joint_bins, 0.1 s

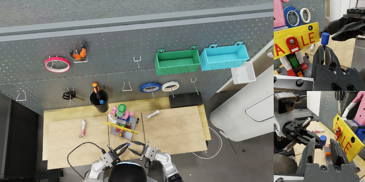R joints 1 -22 26 -7 13 -13 46, 191 21 218, 29 96 -6, 96 -29 5, 29. L joints 18 23 -15 1 1 -41 -29, 194 42 191, 66 -75 2, -72 -64 -26, 6. Camera 75 -10 1257, 36 2 -93, 8 -100 1

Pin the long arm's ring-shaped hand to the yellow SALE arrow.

126 129 129 128 128 130 128 90 128 128 128 128 128 129 128 0
